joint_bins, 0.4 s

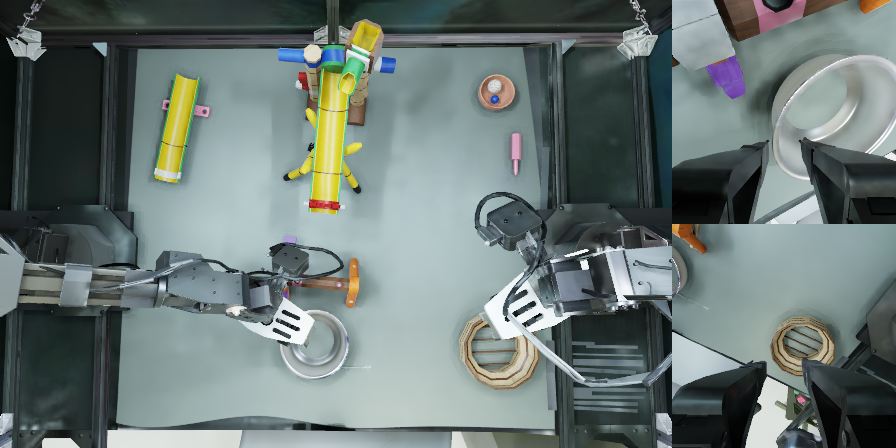R joints 4 -28 25 11 87 69, -66 -241 239, -20 7 -98, 43 -89 -15, 27. L joints -7 9 28 -29 41 -55, -127 86 60, -35 -21 -91, -34 -88 34, 21. Camera 3 -2 854, 7 0 -100, 0 -100 0

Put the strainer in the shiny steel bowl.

125 126 163 144 117 113 116 133 111 128 132 147 125 87
